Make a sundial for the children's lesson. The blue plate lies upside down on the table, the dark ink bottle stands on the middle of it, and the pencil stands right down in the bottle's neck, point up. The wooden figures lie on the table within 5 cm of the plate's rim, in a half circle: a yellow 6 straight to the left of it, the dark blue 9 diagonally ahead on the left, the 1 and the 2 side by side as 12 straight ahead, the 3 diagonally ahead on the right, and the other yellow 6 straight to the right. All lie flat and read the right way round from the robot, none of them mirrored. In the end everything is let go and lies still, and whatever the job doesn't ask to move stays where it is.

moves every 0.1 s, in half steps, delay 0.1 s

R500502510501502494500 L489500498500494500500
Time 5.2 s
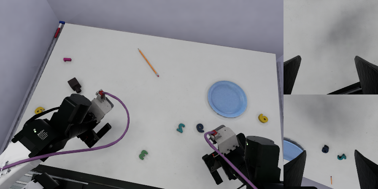C569 R566664260488587548416517449093 L454660289525589538571511430093

R500504520500504490500 L481500495500488498500
R500510545502510477460 L455502488501474496500
R501510571506518466460 L431502479501460494500
R506506597512524455460 L411502472501450494500
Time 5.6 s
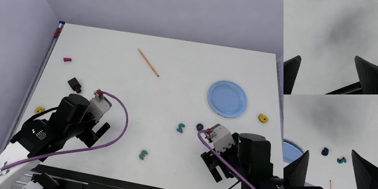C569 R566666260491589545417519447082 L453660289524589539572510432093

R511498614517530450471 L405500471501444494500
R516484627524534447476 L405504469501442494500
R517478631528534446489 L402510466497440494500
R514478628530534445500 L402512464497440494500
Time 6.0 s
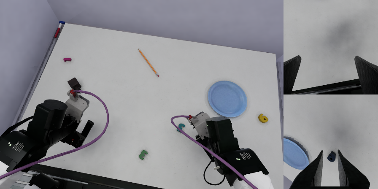C569 R565673273518590541422538451027 L437659285516587547589508455093

R513480622528532446500 L404510465497440494500
R513482620528532444500 L406512465497442494500
R512482616526532444500 L407512463497444493500
R513482613526530442500 L407512463497444493500
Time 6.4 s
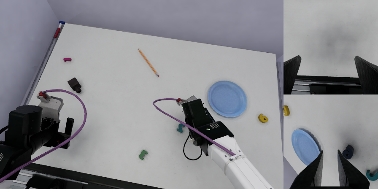C569 R565677289544580541430559460027 L421659282503586551599505485093

R512480608525530440500 L412514464498446490500
R514486593521528441500 L426514465498454490500
R513490579518526446500 L441514470498464490500
R513490557513520453500 L459510477497476493500
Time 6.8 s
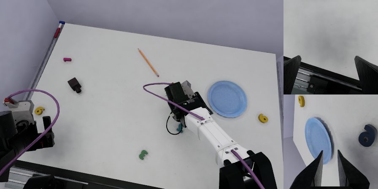C569 R565680304564566540441575471027 L407660278490586551599503515093

R513490538513516461500 L477508486497488494500
R511490526510512470500 L492508489497496494500
R506490523512510475500 L499508494
R504490522510508478500 L499508494497500496500
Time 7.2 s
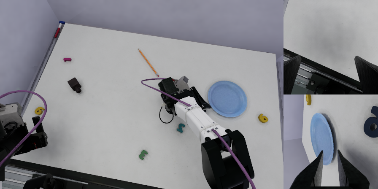C569 R567684312577553536452585477027 L400660275485586549596501528093

R503490518510506480500 L499508494
R503490516509504482500 L499508496499500496500
R501488514509504484500 L499508496
R499488516510504486500 L501508496
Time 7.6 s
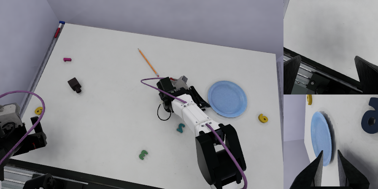C569 R567688314581548535457588478027 L399660275485586549595500530093

R499490515510504486500 L504508497
R500488512508502486500 L506508497
R500484508508502488500 L506508497
R500480508508502488500 L504506497
